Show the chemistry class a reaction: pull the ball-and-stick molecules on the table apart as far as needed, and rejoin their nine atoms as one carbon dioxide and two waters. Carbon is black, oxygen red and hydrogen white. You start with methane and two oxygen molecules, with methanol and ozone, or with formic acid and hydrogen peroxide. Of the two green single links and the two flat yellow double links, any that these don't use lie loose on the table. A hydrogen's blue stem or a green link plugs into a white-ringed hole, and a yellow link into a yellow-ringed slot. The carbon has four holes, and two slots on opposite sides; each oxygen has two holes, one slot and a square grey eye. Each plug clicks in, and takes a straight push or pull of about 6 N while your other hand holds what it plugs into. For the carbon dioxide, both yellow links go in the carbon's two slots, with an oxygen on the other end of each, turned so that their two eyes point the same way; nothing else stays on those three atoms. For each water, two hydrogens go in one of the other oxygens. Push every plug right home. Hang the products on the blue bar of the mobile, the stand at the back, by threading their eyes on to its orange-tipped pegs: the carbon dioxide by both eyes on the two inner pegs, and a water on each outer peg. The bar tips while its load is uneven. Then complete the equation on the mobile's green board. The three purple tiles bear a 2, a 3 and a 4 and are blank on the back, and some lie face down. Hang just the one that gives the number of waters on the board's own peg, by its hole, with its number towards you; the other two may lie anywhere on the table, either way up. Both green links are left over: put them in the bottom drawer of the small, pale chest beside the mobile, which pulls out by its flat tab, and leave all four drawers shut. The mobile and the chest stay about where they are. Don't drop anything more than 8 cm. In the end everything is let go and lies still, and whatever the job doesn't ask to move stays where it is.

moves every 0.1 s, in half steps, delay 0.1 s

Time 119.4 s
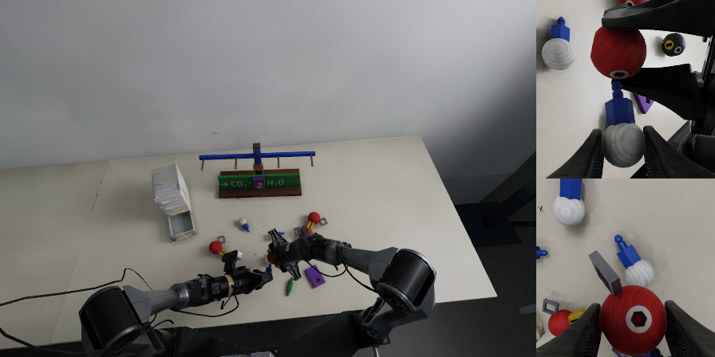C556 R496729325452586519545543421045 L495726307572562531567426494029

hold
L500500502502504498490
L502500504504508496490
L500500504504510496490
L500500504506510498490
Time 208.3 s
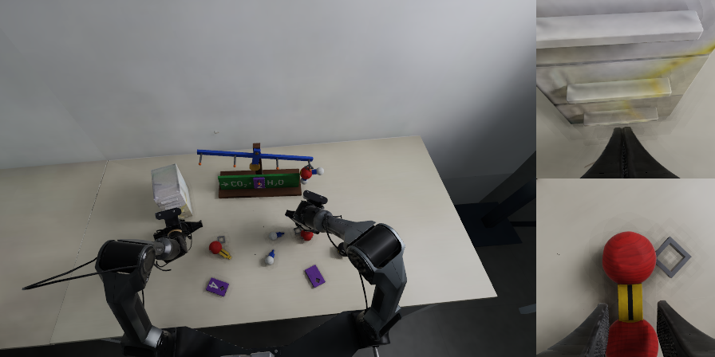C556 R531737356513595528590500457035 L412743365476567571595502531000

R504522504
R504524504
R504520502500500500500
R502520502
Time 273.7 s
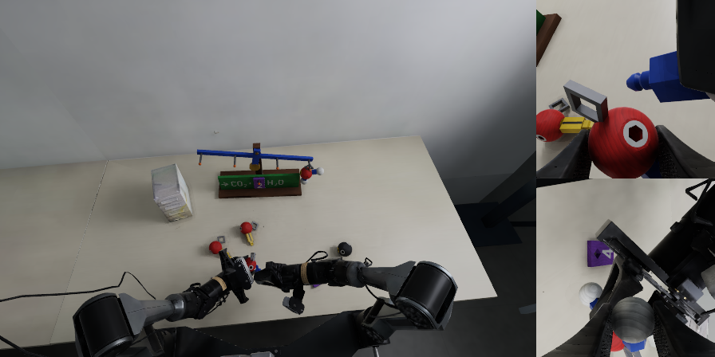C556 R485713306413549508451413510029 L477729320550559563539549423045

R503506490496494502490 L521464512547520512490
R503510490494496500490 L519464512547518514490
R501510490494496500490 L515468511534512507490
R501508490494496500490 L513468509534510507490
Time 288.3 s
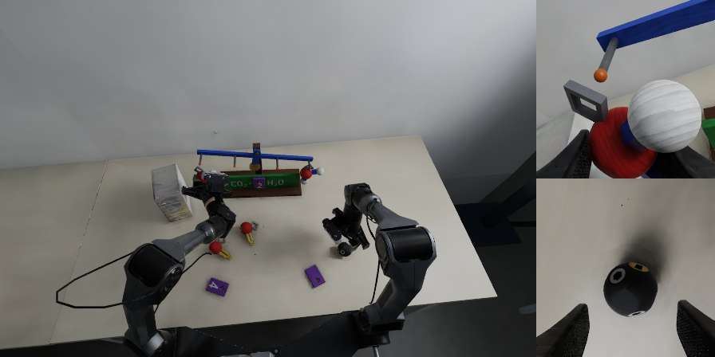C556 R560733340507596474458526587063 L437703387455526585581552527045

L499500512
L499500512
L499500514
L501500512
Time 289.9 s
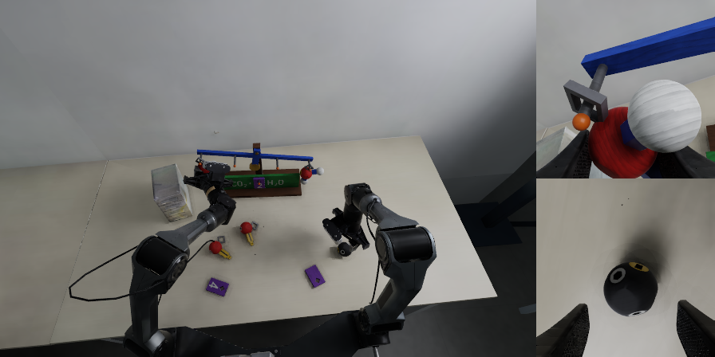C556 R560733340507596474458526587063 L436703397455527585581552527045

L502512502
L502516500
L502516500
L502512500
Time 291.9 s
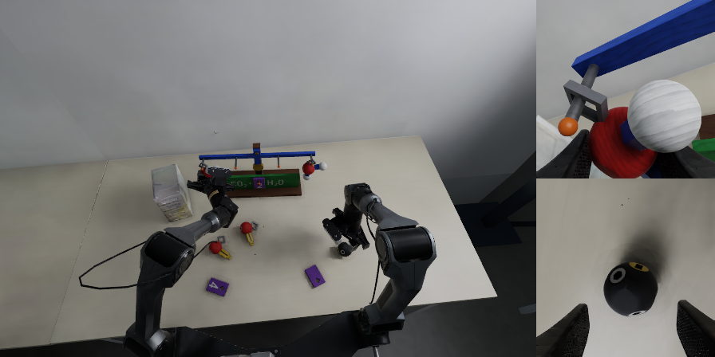C556 R560733340507596474458526587063 L437712397455528585582551526045

L498504496
hold
hold
hold
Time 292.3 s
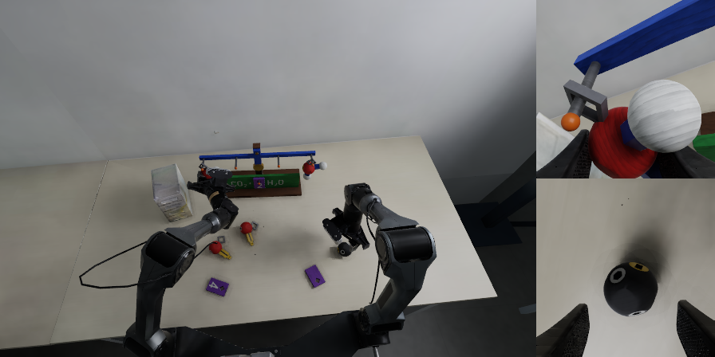C556 R560733340507596474458526587063 L437712397455527585581552526045

hold
L500500500500500500516
L500500500500500500516
R493500508502494498500 L503498490500500500513
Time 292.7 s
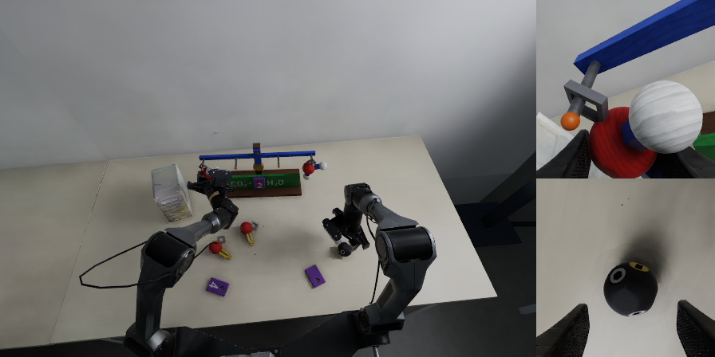C556 R560733340507596474458526587063 L437712397455527585581552527058

R489500515502488494500 L507496483
R473498532507474490500 L511488463
R460494547513464487500 L518474447
R450492554515458485500 L509458435
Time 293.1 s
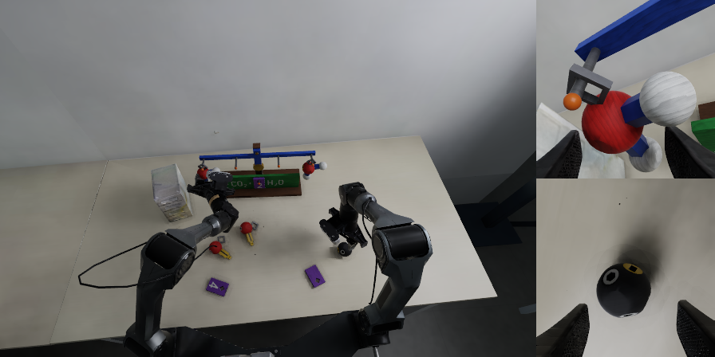C556 R558733342512596476451527583063 L437713393454527585580554526059

R443492558517458485500 L497448430502500494500
R461494543513472491500 L492458451502498494500
R457492541513472491500 L483456455
R447492542515470491500 L476452450
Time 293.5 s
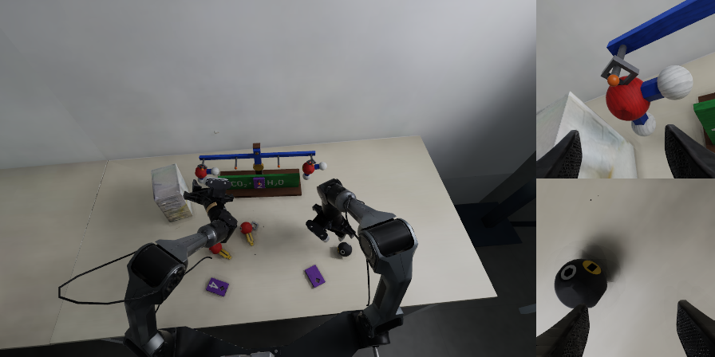C556 R550733349524596486436526573063 L437706383455527585581553526059

R453492537513474491500 L479460456
R443490536515470491500 L468462471
R433488539517466491500 L459466483
R445488534515474493500 L467476491
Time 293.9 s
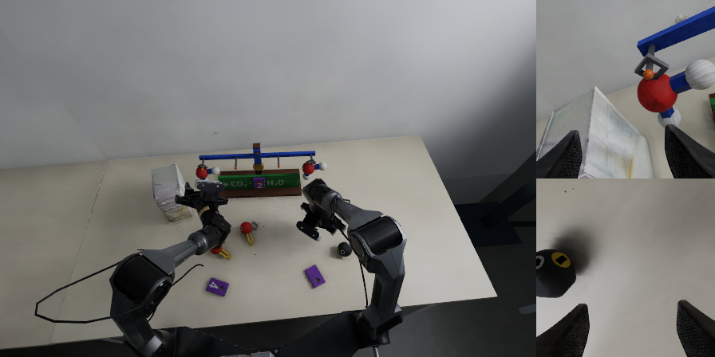C556 R542732355531595496427526563063 L433700377454527585581552528059

R437488531514472495500 L457482511500504498500
R429488531517470493500 L450484530
R438488527514474495500 L456486531
R430486525516472495500 L454488531
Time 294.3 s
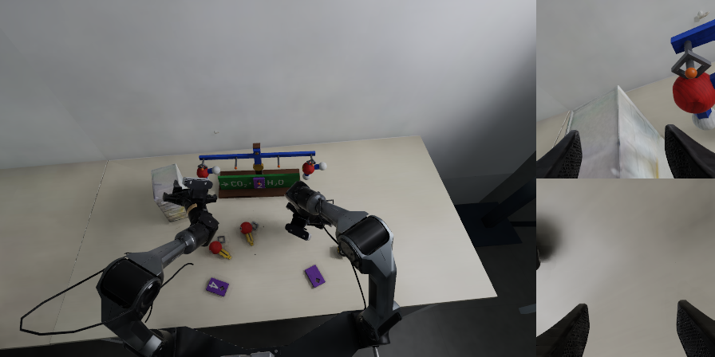C556 R532731359534594508418526551063 L424698379453527584581552528059

R422486522518470495500 L449486532500504498500
R428486521516472495500 L458486531
R421484516518472497500 L464486525
R415482516518470497500 L472486522
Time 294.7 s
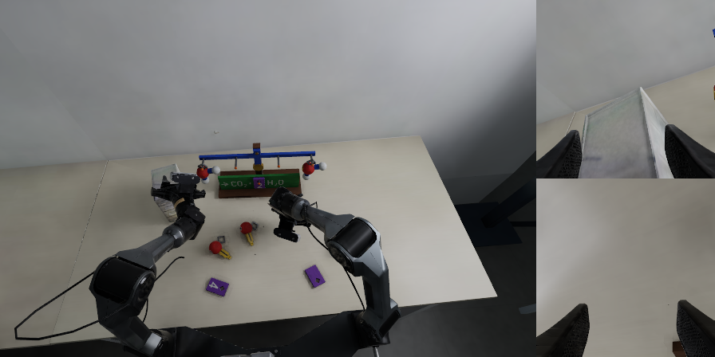C556 R520730361536591521412526540063 L414698382453527584581552528059

R421482514518472499500 L479488518502504500500
R413482507518470499500 L487490515
R409482503518470499500 L497490512
R411482503518472499500 L503494510
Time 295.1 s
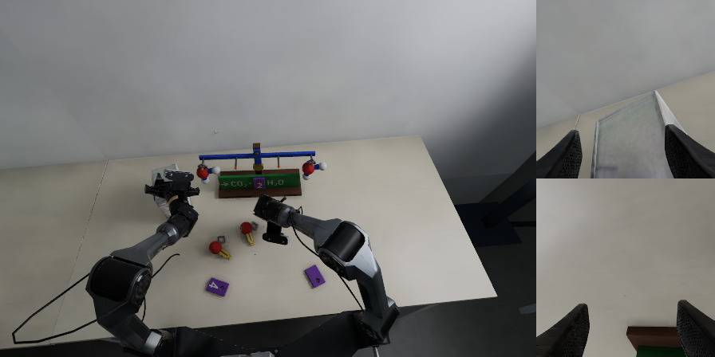C556 R508729362534588534407525527063 L410697384453526584580553528059

R410480497518472501500 L505494508
R408478493518472501500 L505496508
R404478491518470501500 L504496506
R405478485518470501500 L504496506
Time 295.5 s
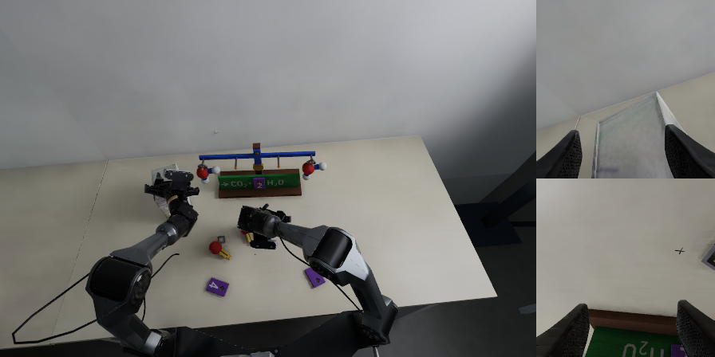C556 R494727361529584546404525514063 L410696385454526585580553528059

R407478479518472503500 L504496506
R409478477518474503500 L504496504
R431480485514480503500
R443494488512484503500
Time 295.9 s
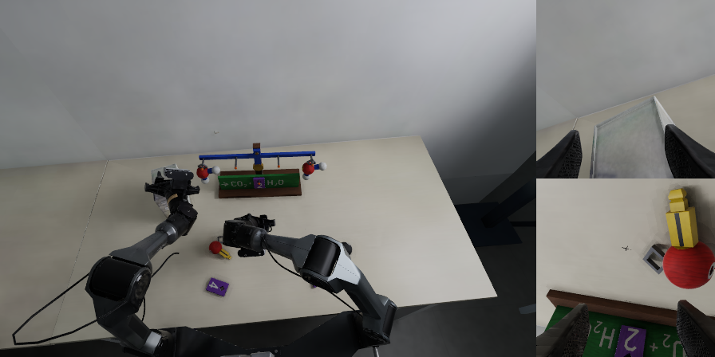C556 R480725357521580556403525501063 L411696385455527585581552527059

R453506490510486505500
R455512490510488505500
R459512491508488505500
R469506492506492504500
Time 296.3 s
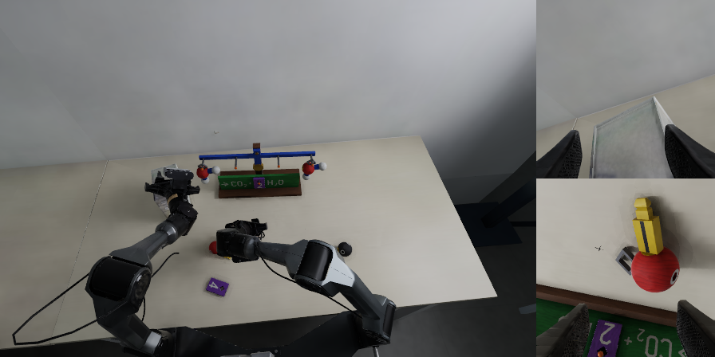C556 R474728355517577561403525495063 L411696385455527585581552527059

R478504496504494504500
R484506501504496504500
R486508501
R490512499
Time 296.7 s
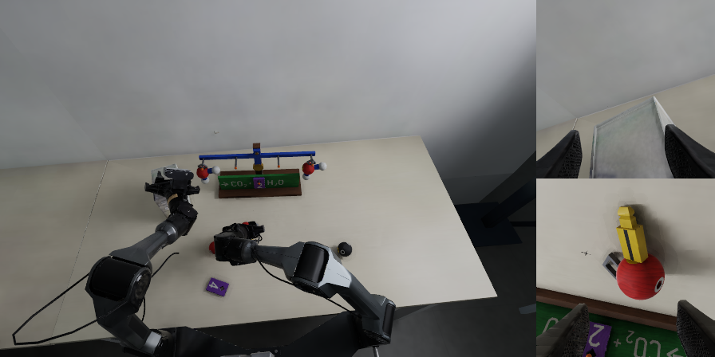C556 R471730354515576563403524493063 L411696385455527585581552527059

R492514497
R492516497
R492510497
R492504497
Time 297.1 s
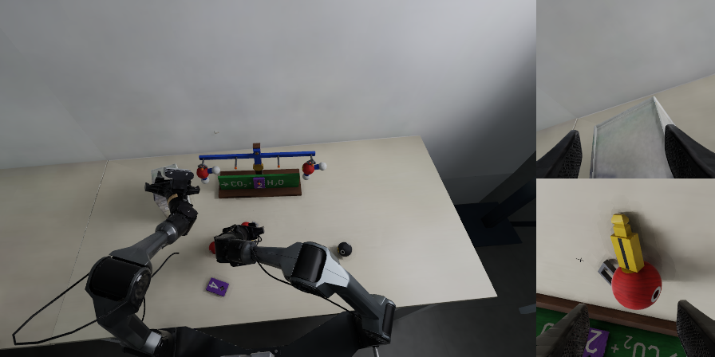C556 R471732354515576563403524494063 L411696385455527585581552527059

R492498497
R494496498
R494496498
R494496498
R494496498
R496496498
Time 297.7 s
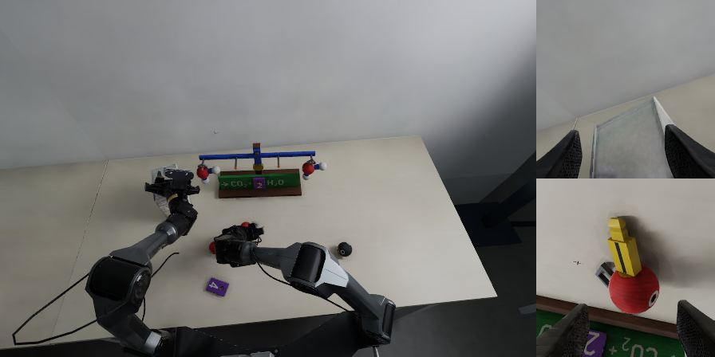C556 R471733354514576563403524493063 L411696385455527585581552527059

hold
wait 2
R501512510498500500496
R501524518
R500532522
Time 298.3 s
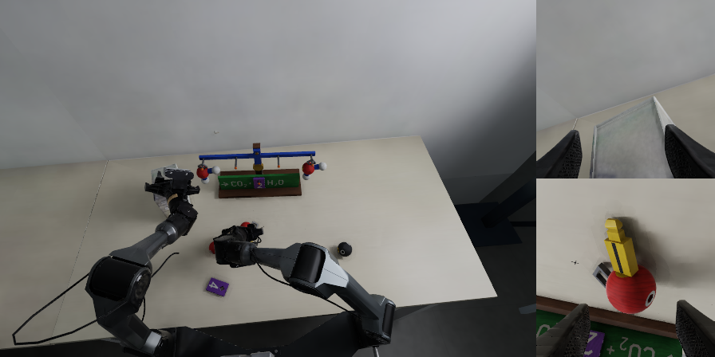C556 R470733354513576563403523492061 L411696385455527585581552527059

R504534524
R504528524
R502520520
R503516518
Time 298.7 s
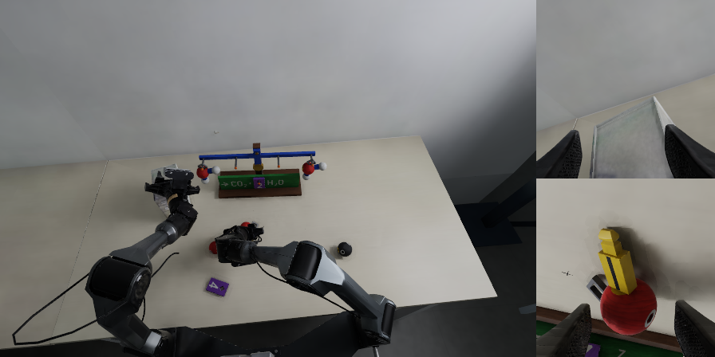C556 R470739356513577563403524491060 L411696385455527585581552527059

R503516518
R502516520
R502516520
R503512518
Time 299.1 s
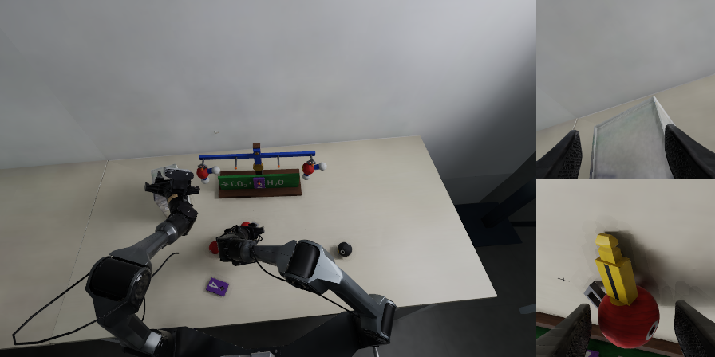C556 R471741358514577563403524491060 L411696385455527585581552527059

R501506514
R499502512
R499500510
R499500510
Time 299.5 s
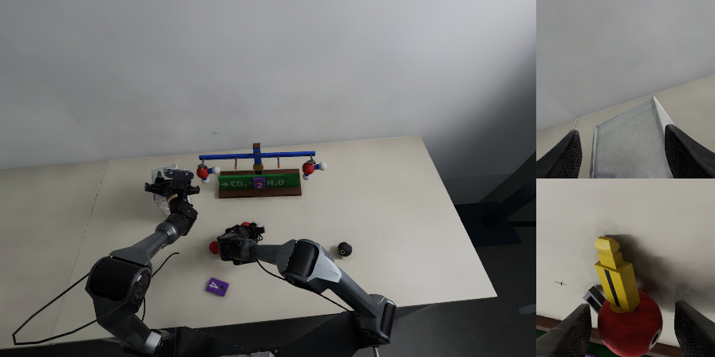C556 R471742358514577563403524491060 L411696385455527585581552527059

R499500508
R500500504
hold
hold
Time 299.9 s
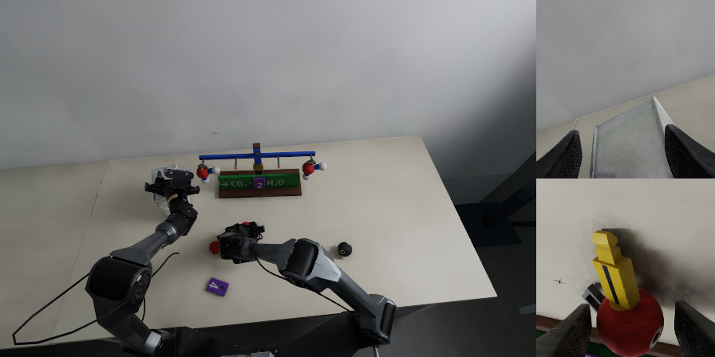C556 R471742359514577563403524492060 L411696385455527585581552527059

R500500500500502500460
R500500500500502500460
R500500500500502500460
R502500500500502500460
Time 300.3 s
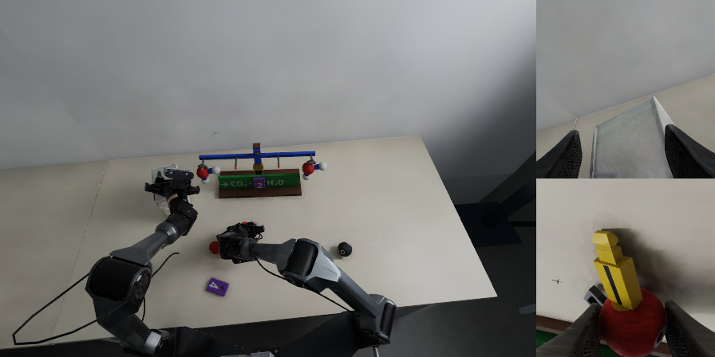C556 R471742360513577563403523492045 L411696385455527585581552527059

R502500498498500500460
hold
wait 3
R502486500 L504496500500504504475
R500474502 L508492503501508510475
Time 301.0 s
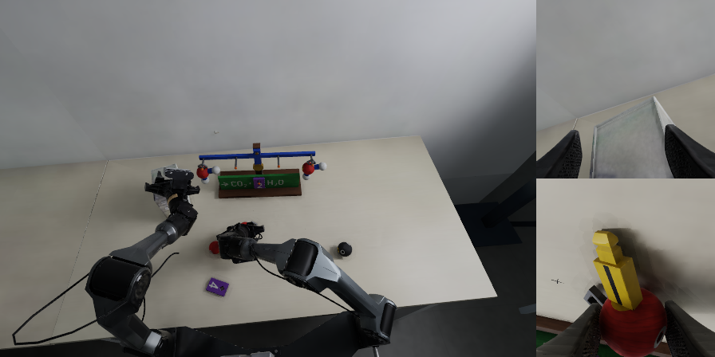C556 R471742360513577562403523492045 L411696385455527585581552527048

R500462506497498508490 L522486502502518522486
R499452510497498514490 L532482500504526530500
R501464514494496528490 L540480497505532535500
R501486516489494535490 L546478498507534535500
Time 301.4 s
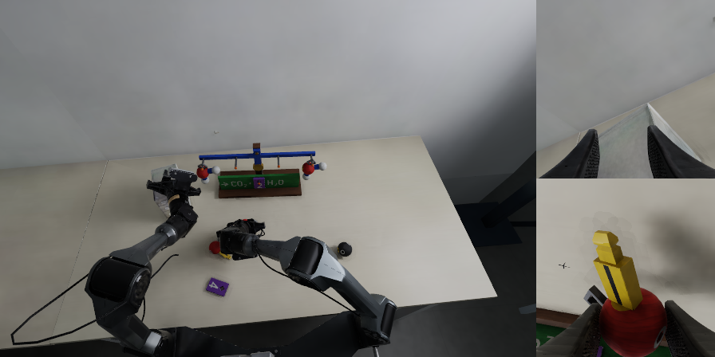C556 R471737361511579561402519493045 L413695386461522589577561519035

R503500514489494541490 L553478494509534535500
R499500514489494543490 L557480490509536535500
R499492510490496545490 L563484487510538533500
R499484508492498548490 L569488483508538531500
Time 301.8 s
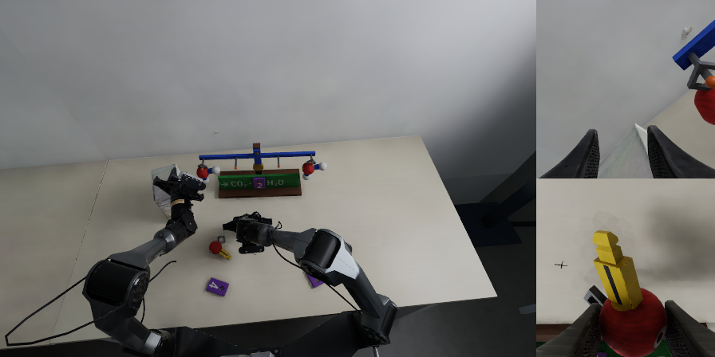C556 R474737364493583556400498491045 L421693386476514596567574506035

R502476506494500548490 L574492480508540529500
R502472504494500550490 L576494476508540529500
R504466504496502550490 L577500470508542527500
R506462504496504550490 L579502466506542527500
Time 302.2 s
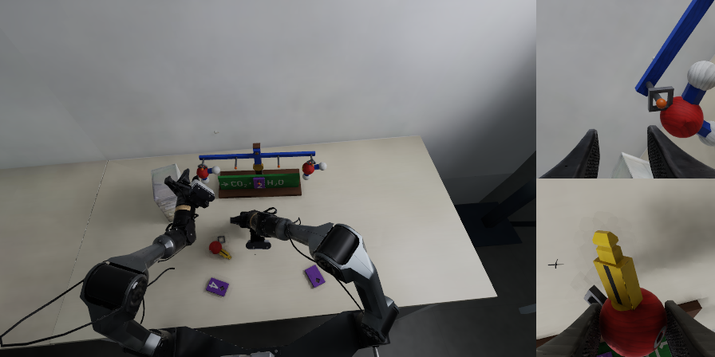C556 R476734366474581553404474492045 L431692384496509599553585494035

R504460504498504550490 L581508460506544525500
R504460506498504548490 L582510456504544522500
R500466500494502550490 L582516450504544522500
R496470494490500549490 L581518444502546520500
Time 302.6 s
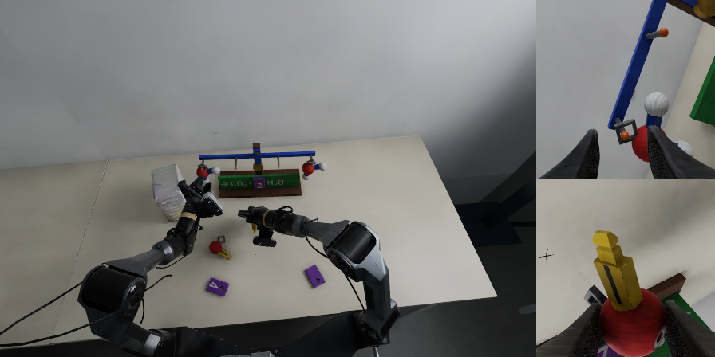C556 R479729368454572553415448497045 L444695378521510597535592483035

R493474481486496547490 L579522438502546520500
R492476469483492543490 L575524436501544518500
R490480471488492531490 L554516450501532512500
R493484465484490529490 L550516448499532510500
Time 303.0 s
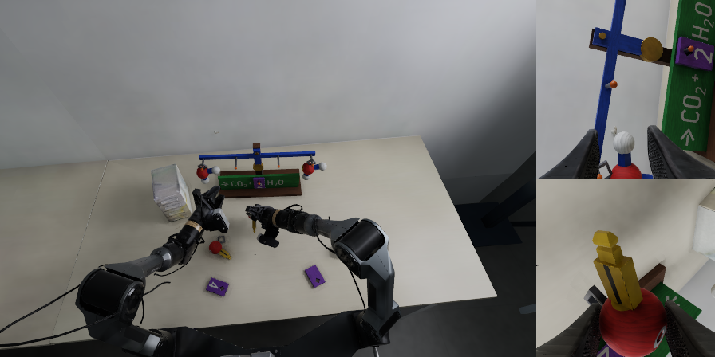C556 R480727366441565548427432501045 L454699370539514591521595477035

R495484458480490529490 L553520440499534510500
R495486461480492525490 L546518447499530508500
R495486456478490524490 L547522441499532510500
R498486450476488524490 L547524433497534510500
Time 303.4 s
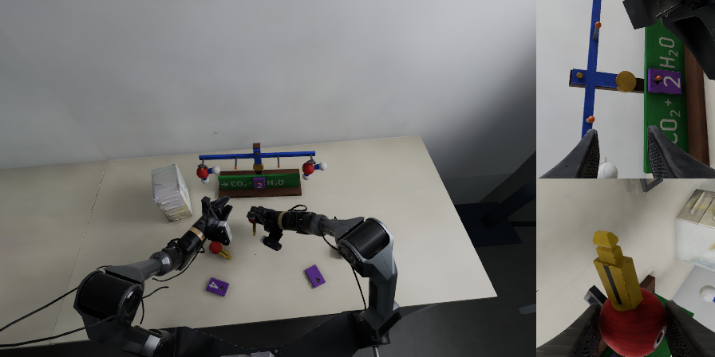C556 R480726362432561540436424507045 L461702363552518583510596473035

R500486454478490522490 L543522439497530508500
R500488448476488520490 L543526431495532508500
R500486442472488520490 L542528425495534510500
R500488448475488518490 L537524431495532508500
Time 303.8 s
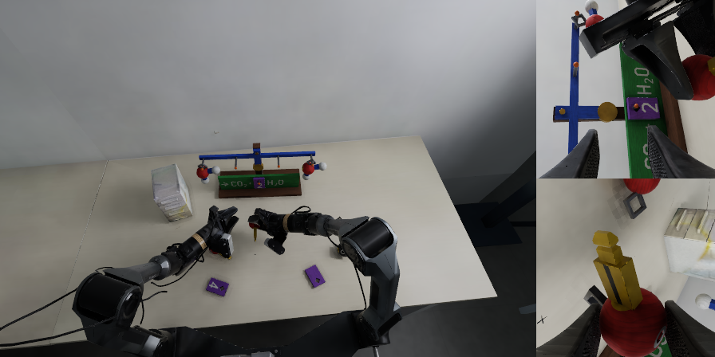C556 R481725356425558531443419514045 L467706354564523573499596471035

R502488444473488518490 L536526427495534508500
R507488440471488518490 L534528420493534508500
R506488442473488516490 L530526424493530508500
R504486444473488514490 L526524428494528506500
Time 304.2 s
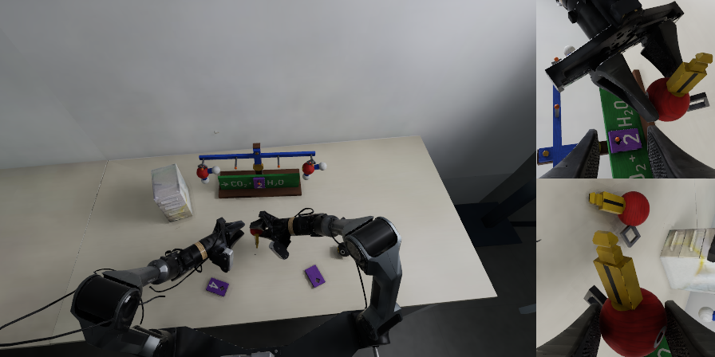C556 R482725349419555519449417523045 L473711344574529560488594469035

R504486450477490512490 L521520433494526506500
R506488454479492512490 L517518439494524504500
R503488460481492511490 L514514447494520502500
R503490464483492509490 L511512455494516502500
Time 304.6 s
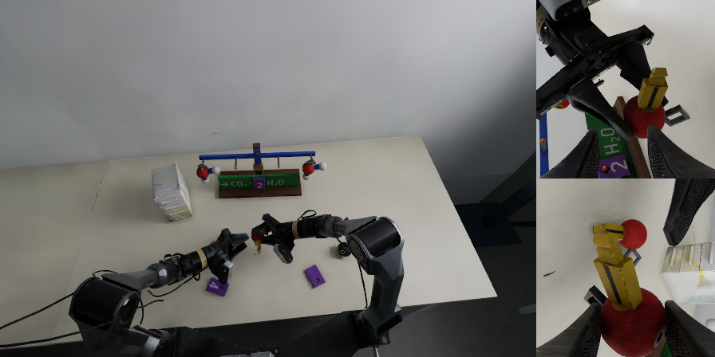C556 R483724344416553511452418531045 L476715335580534550479593469035

R500490472487494507490 L509508467496512500500
R500490474490494505490 L508506469496510500500
R500490474490494505490 L506506470496510500500
R502490474490494505490 L506508468494510500500
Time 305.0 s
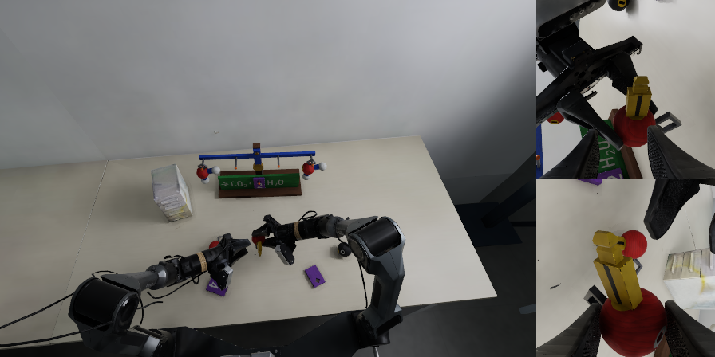C556 R484724342415552507453418534045 L476716331582536545476592470035

R502492472489494507490 L506508468494510500500
R502492472489494507490 L506506468494508500500
R500492476492494505490 L506504472496508498500
R500492480492496505490 L506502478496506498500
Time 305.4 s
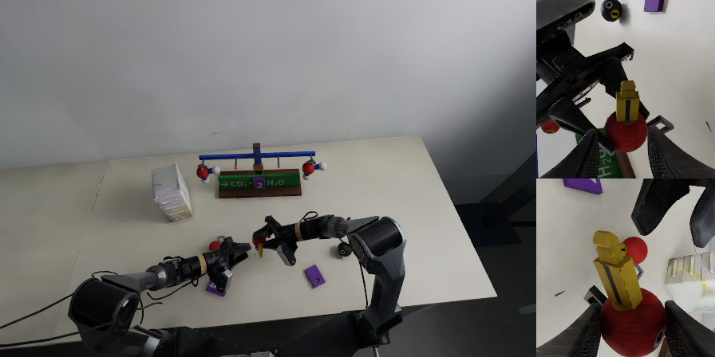C556 R484723340414551504454419536045 L477717329583538541474592470035

R499492482494496504490 L505502482
R497492484496496504490 L503502484
R497492484496496504490 L503502486
R497492484496496504490 L503502486
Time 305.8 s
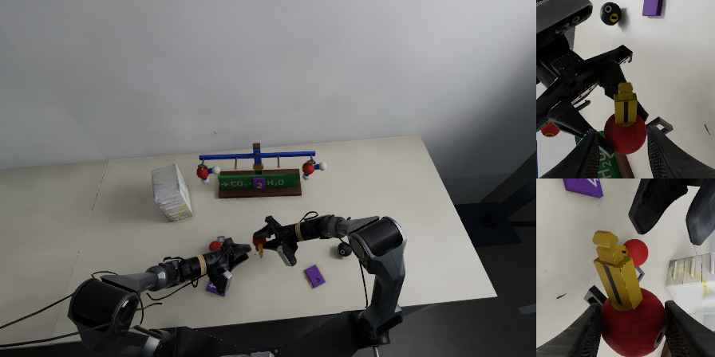C556 R484723340414551503454419537045 L477717328584538540473592470035

R499494486496498504490 L503500488
R499496490 L503500492
R498498494 L502500496
hold
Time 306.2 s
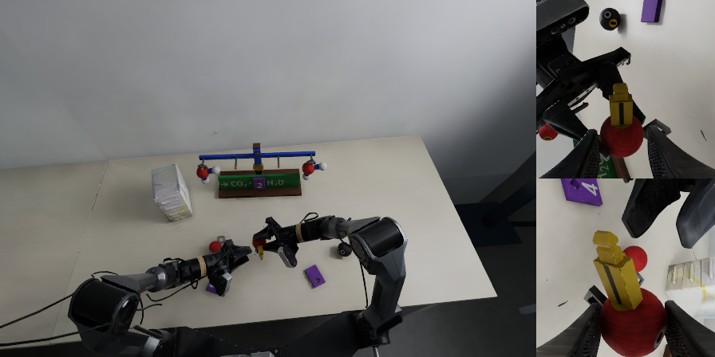C556 R484723338413549501455419538045 L478717326584538539474591469035

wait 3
L513506507502500498500
L525510512
L529514518504498498500
L520510522504496498500
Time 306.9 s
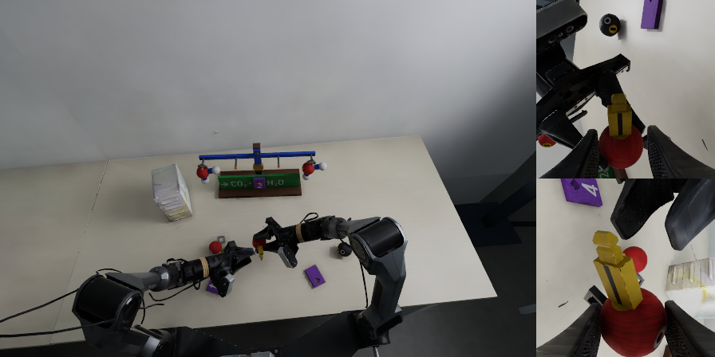C556 R484723338413549501455419538045 L480718326585537537474591469035

L516506521506496498500
L517506519504496498500
L517506519
L517506519504498498500
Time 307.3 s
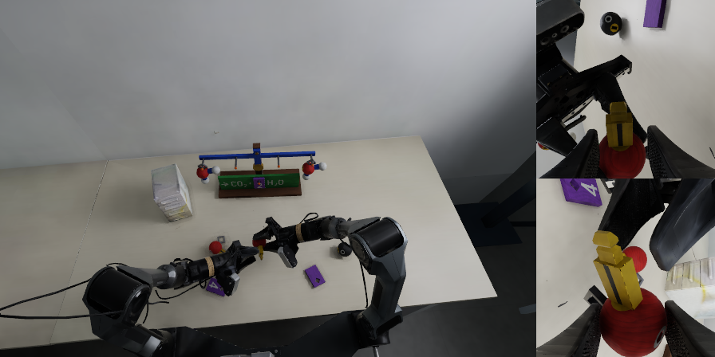C556 R484722338413549502455419538045 L483720327585536538475592470034

L513504519
L513504517
L515504517
L511504517
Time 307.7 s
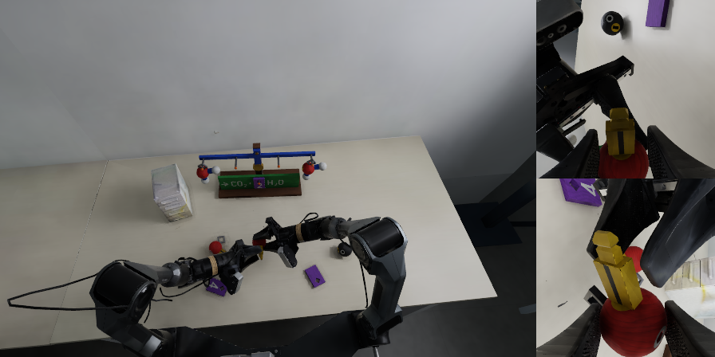C556 R484722338413549502455419538045 L485721328585535538475592471034

L505502514
L501502512
L501502512
L501502512
L501502510
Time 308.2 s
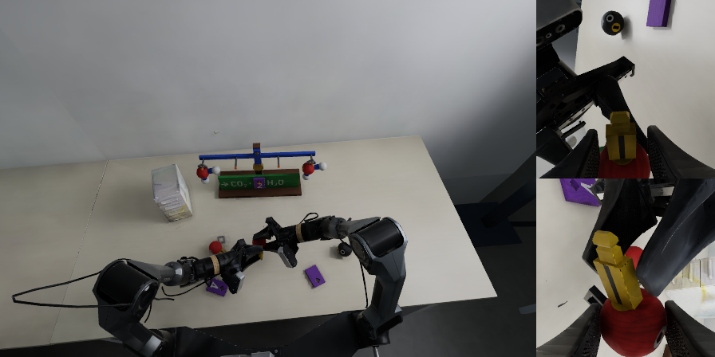C556 R484722338413549502455419538045 L486721329585535539475592471034

L501500508
L502500506
hold
hold
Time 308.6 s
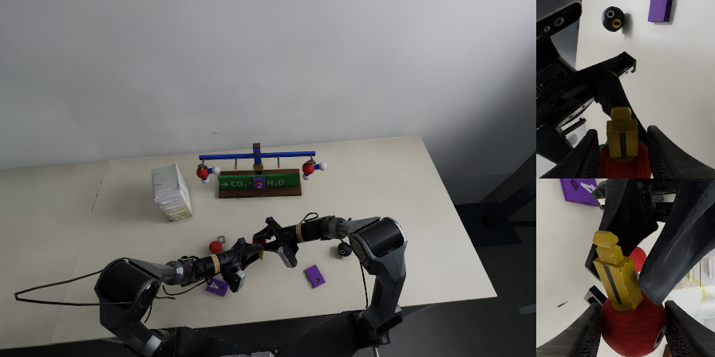C556 R484722338413549502455419538045 L486721330585535540476593471034

hold
L500500500500500500466
L500500500500500500466
L500500500500500500481
